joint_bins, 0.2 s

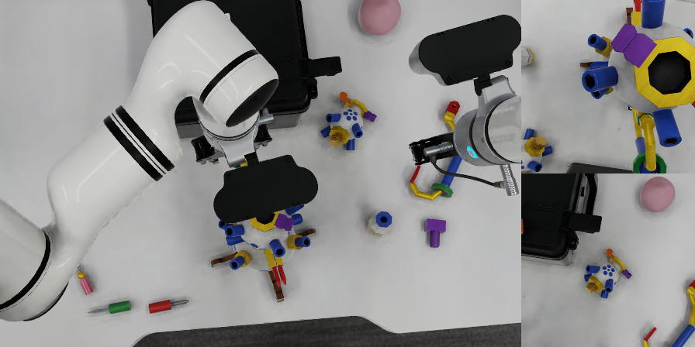R joints 49 77 -124 -95 64 81 42, 389 -191 232, 24 6 -97, 25 -97 0, 25. L joints -79 -110 112 53 -48 -92 -245, 404 50 212, 13 2 -99, -24 97 -2, 43. Camera 160 27 977, 27 -1 -96, -5 -100 0

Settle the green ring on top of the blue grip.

140 139 132 142 137 129 129 103 143 146 124 164 122 107 125 182
